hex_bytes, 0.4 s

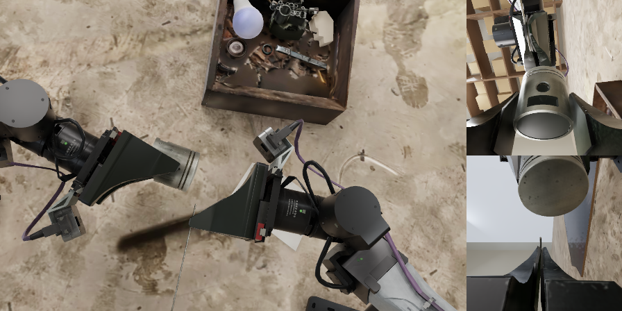R 57 581 50, -98 3 20, 3 100 0, 1. L 10 591 117, 89 6 -45, 1 99 14, 57. Camera 866, 17 96 23, 99 -17 0

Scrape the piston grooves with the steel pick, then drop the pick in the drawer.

A1E89171870C7D55D3FFF7F97F0801800800800D27
